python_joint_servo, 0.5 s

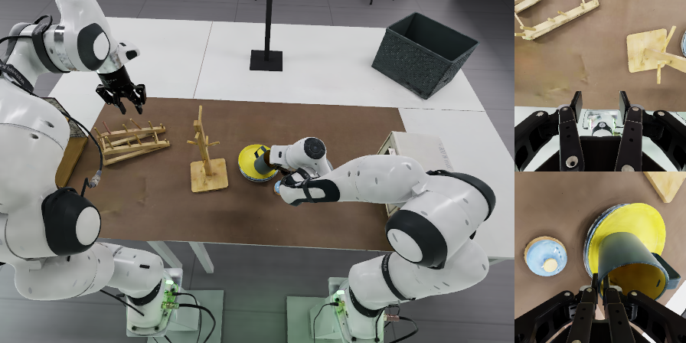R joints 9 -4 26 -148 5 172 -101, 457 -69 102, 38 26 -89, 63 63 46, 8. L joints -9 -17 8 -103 2 86 0, 451 424 401, 0 0 -100, 5 -100 0, 50. Camera -183 -1 1040, 55 1 -84, 4 -100 2
right.servo_j([0.158, -0.072, 0.455, -2.579, 0.082, 3.010, -1.762])
right.gripper.move(0.008)
left.servo_j([-0.162, -0.295, 0.148, -1.804, 0.031, 1.498, -0.002])
left.gripper.move(0.050)

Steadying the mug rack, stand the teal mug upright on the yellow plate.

right.servo_j([0.017, 0.210, 0.709, -1.976, -0.436, 2.181, -1.395])
right.gripper.move(0.000)
